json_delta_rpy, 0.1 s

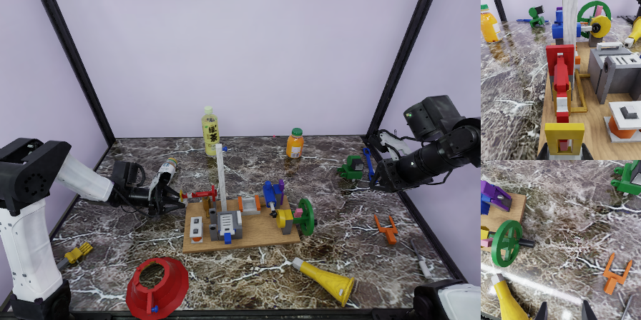R 237 -330 222, 42 21 -88, 27 -96 -10, 26. L 327 182 57, 7 -96 -26, -100 -7 -1, 25. Camera -171 -6 653, 76 1 -65, 0 -100 -1

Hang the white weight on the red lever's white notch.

{"right": {"grip": 0.27}, "left": {"position": {"x": -0.1, "y": -1.3, "z": -0.1}, "rotation": {"roll": 0.0, "pitch": -0.1, "yaw": -0.3}, "grip": 0.14}}
